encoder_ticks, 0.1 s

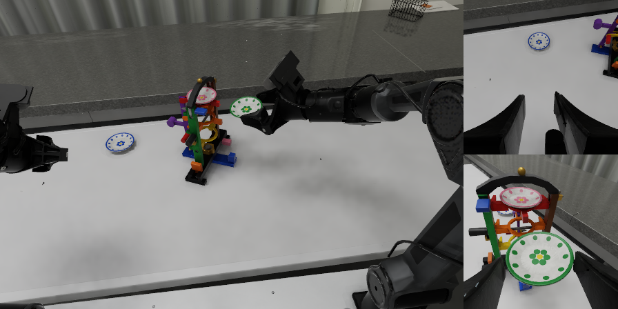R joints 1 90 -46 -83 -46 51, 371 -116 187, 57 71 -41, 81 -58 11, 69. L joints -9 48 -46 0 45 0, 240 263 226, 70 -5 -71, -13 -99 -6, 32. Camera -172 -31 582, 72 -4 -70, -9 -99 -4
2061,3070,1527,1103,1523,2626,69,1948,2599,1528,2049,2565,2046,32

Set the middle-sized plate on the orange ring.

2040,3192,1464,1069,1393,2617,62,1948,2599,1528,2049,2565,2046,33
